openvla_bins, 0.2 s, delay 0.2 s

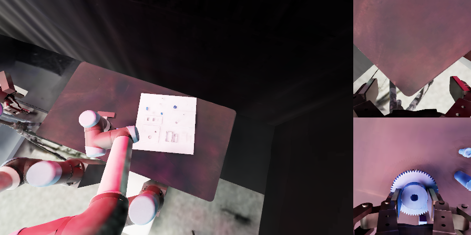R -374 91 925, -1 30 95, 100 9 -2, 31. L -725 -64 730, 0 30 95, 51 82 -26, 85. Camera 976, 0 -30 -95

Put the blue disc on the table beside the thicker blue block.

128 129 132 128 128 128 0 128 128 128 128 128 128 255
